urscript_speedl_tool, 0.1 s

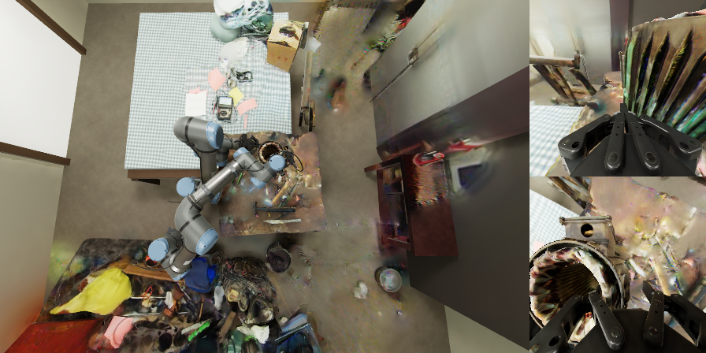R 80 1218 256, 7 99 16, 49 10 -86, 75. L -16 1307 418, 93 35 7, 7 0 -100, 0. Camera 1391, 0 99 15, 100 0 0

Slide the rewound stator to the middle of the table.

speedl(in_tool([0.003, 0.012, 0.000, 0.00, 0.00, 0.00]), a=5) # right
rq_move(38) # right
speedl(in_tool([0.004, 0.011, 0.001, 0.00, 0.00, 0.00]), a=5) # left
rq_move(255) # left
